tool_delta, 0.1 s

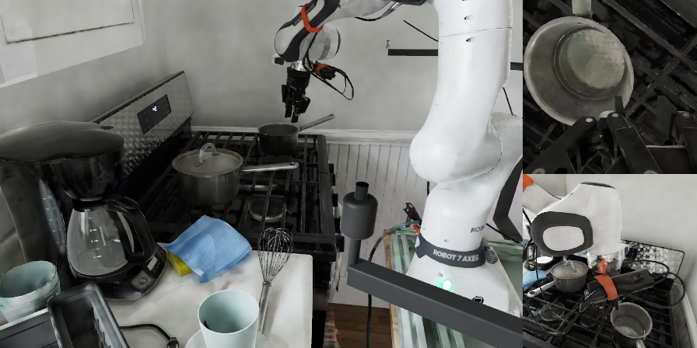R 101 357 1237, -11 98 16, 47 19 -86, 37. Camera 543, 0 42 91, 100 0 0

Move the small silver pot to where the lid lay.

R504501501497502501501
